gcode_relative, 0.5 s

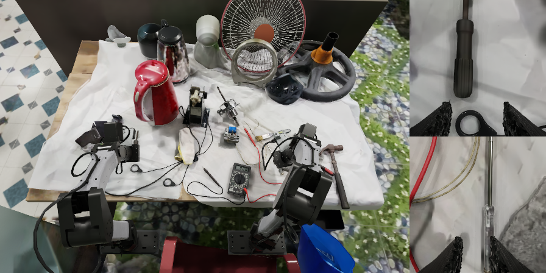R 303 -340 45, 22 13 -97, 31 -95 -5, 24. L 320 251 68, 41 -7 -91, 1 -100 8, 44. Camera -101 -21 968, 49 -2 -87, 0 -100 2

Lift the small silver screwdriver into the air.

T1 G91 G1 X3.1 Y1.1 Z-13.4 A0.0 B-0.2 C0.3 S23.7
T2 G91 G1 X-8.9 Y-26.3 Z18.4 A-9.0 B0.0 C0.1 S44.7
